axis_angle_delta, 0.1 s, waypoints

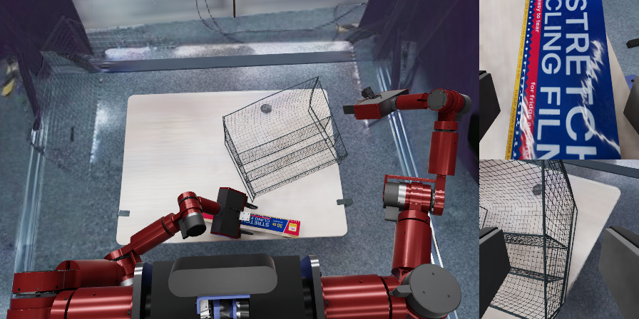R 579 -412 245, 39 52 -76, 49 -82 -31, 55. L 270 -66 46, -8 -67 -74, -97 23 -10, 78. Camera 6 -28 1291, 36 -1 -93, -4 -100 -1

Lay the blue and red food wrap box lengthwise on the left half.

right position: 0.0 0.0 0.0; rotation: -0.18 0.87 0.45 0.5; gripper: 5.5
left position: 0.2 0.0 -0.6; rotation: 0.22 -0.01 -0.98 0.2
